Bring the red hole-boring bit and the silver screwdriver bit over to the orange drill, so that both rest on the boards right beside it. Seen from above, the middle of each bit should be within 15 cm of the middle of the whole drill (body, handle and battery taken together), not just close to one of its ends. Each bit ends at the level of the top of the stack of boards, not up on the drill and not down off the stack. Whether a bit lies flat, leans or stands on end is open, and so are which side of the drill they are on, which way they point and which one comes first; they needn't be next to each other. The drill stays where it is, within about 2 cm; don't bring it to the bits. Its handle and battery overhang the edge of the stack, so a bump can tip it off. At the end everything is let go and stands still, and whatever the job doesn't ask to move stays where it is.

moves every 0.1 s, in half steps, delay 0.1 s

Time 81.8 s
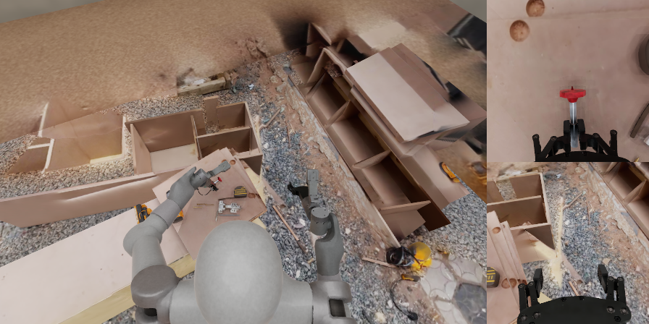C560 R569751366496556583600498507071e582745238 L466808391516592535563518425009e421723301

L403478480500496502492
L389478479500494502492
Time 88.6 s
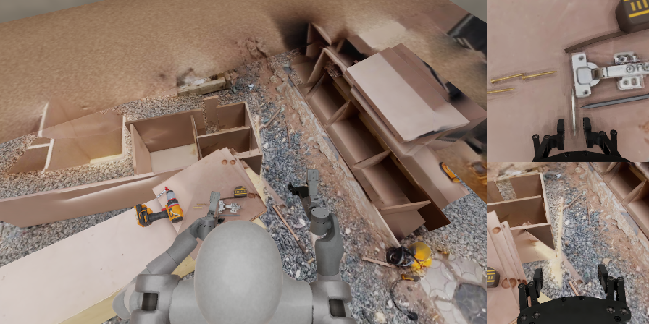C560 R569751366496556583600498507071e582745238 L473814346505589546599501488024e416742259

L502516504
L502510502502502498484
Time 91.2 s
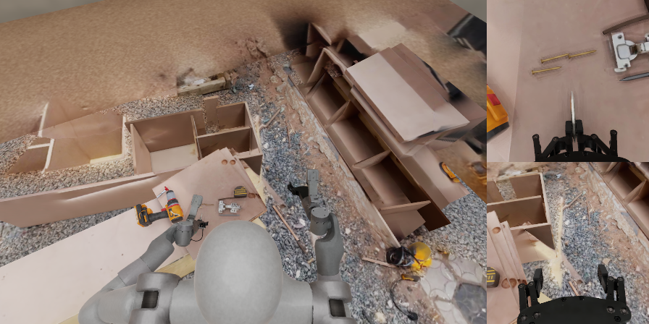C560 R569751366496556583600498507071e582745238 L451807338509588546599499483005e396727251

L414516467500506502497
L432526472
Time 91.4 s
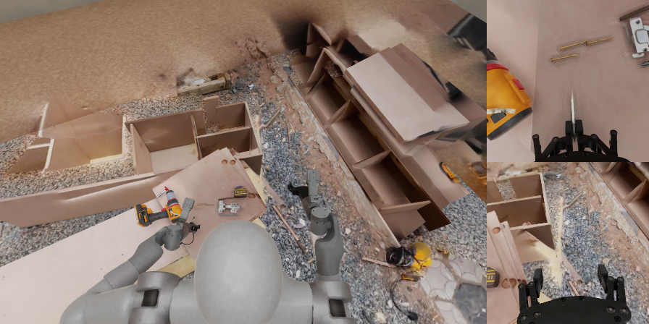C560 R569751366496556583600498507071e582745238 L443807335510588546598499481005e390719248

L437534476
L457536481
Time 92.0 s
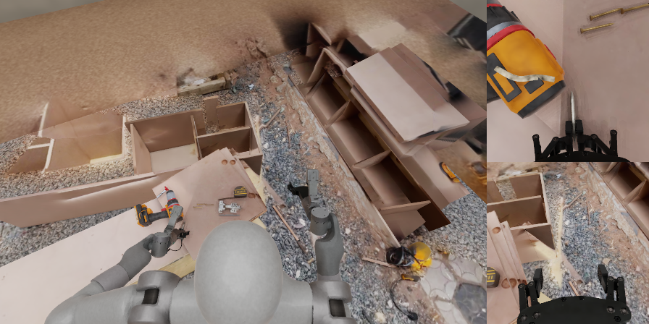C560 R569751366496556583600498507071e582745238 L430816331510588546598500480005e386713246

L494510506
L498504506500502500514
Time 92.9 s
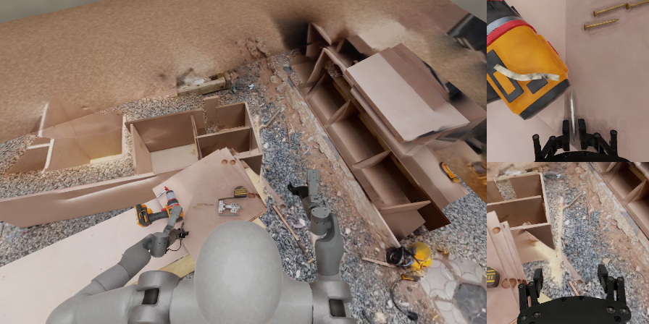C560 R569751366496556583600498507071e582745238 L429818331510588546598500479013e386713246

L500496500500500500507
hold
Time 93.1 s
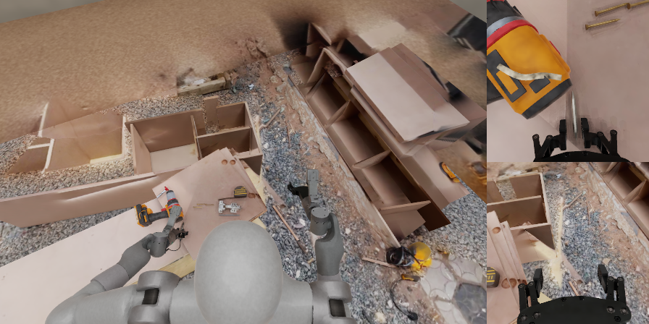C560 R569751366496556583600498507071e582745238 L429817331510588546598500479019e386713247

hold
hold
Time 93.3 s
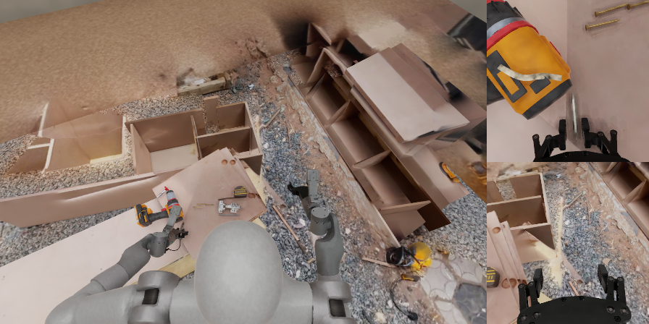C560 R569751366496556583600498507071e582745238 L428817331510588546598500479020e386713247

L504486496
L506474494
L507458490
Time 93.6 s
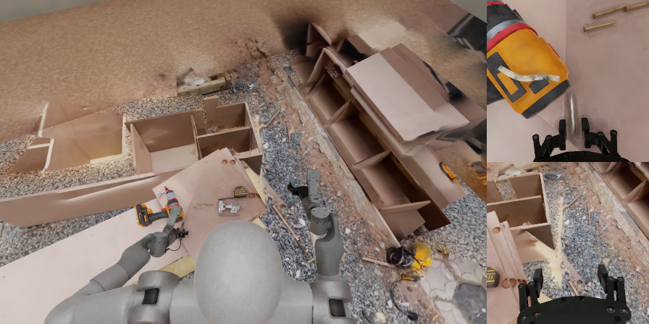C560 R569751366496556583600498507071e582745238 L429816331510588546598500479020e386712246

L507448486
L511432485
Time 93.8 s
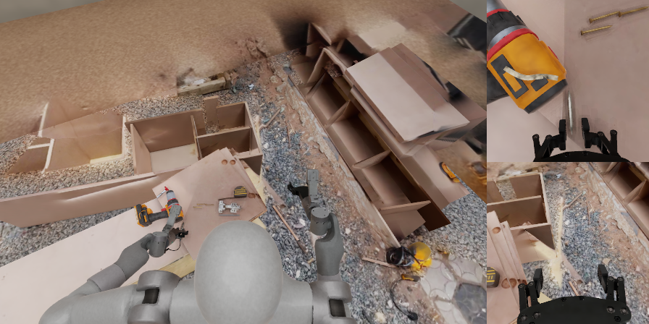C560 R569751366496556583600498507071e582745238 L430811330510588546598500479020e384708246

L511424481
L511432483
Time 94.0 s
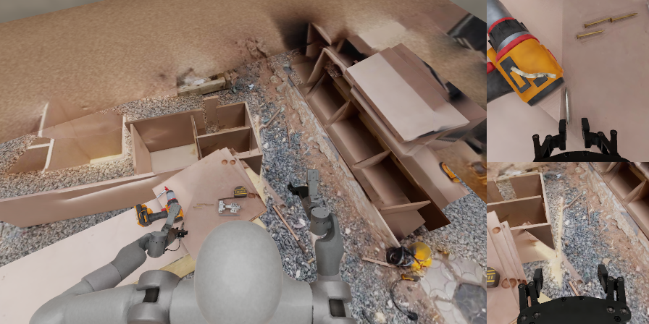C560 R569751366496556583600498507071e582745238 L431803328510588546598500480020e381702247

L509446485
L507472490
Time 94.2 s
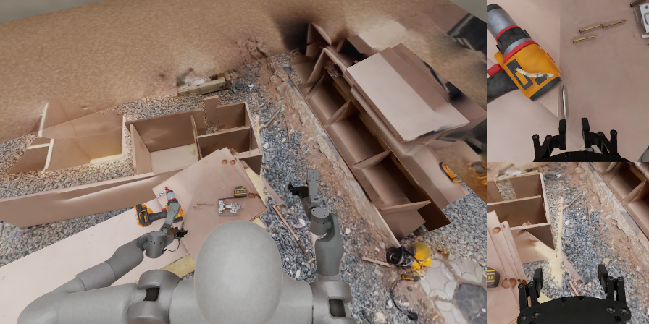C560 R569751366496556583600498507071e582745238 L432797326510588546598500479020e379695248

L502492498
hold
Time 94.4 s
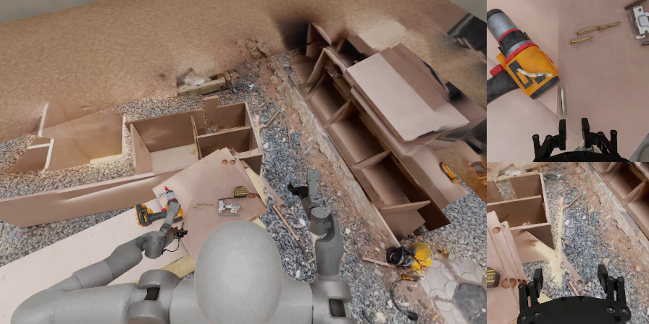C560 R569751366496556583600498507071e582745238 L432794326510588546598500479020e379692249

hold
hold
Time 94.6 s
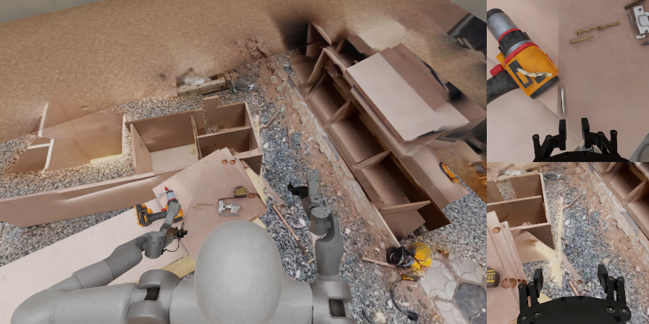C560 R569751366496556583600498507071e582745238 L432795326510588546598500479020e379692249

hold
hold
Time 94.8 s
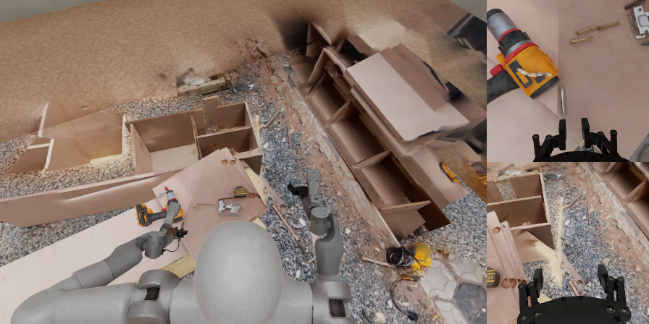C560 R569751366496556583600498507071e582745238 L432794326510588546598500479020e379692249

hold
hold
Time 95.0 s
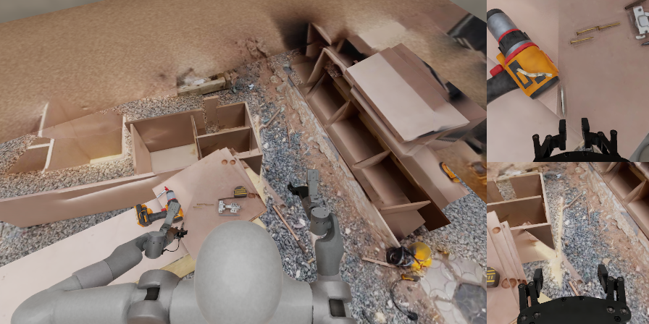C560 R569751366496556583600498507071e582745238 L432794326510588546598500479020e379692249

hold
hold
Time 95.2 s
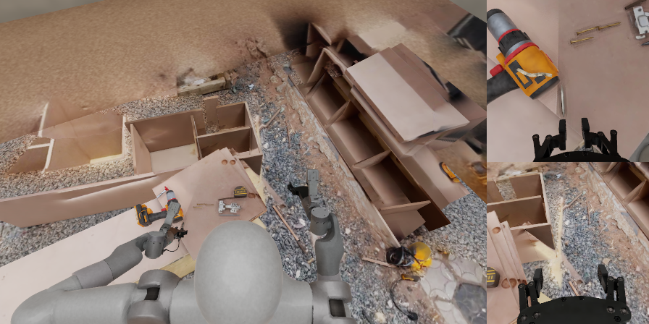C560 R569751366496556583600498507071e582745238 L432794326510588546598500479020e379692249

hold
hold
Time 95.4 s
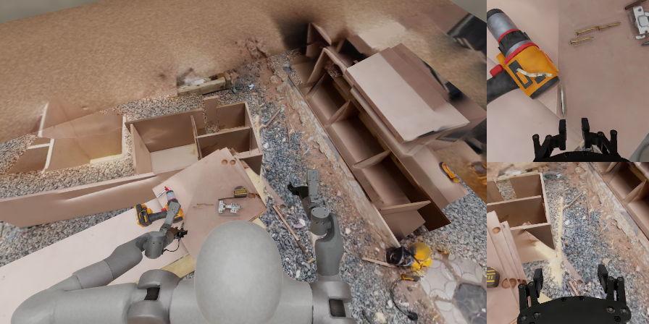C560 R569751366496556583600498507071e582745238 L432794326510588546598500479020e379692249

hold
hold
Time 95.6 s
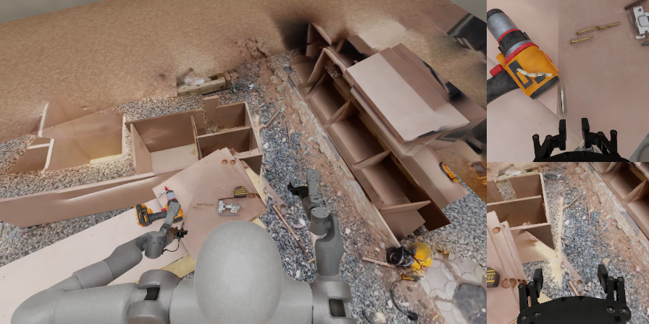C560 R569751366496556583600498507071e582745238 L432794326510588546598500479020e379692249

done
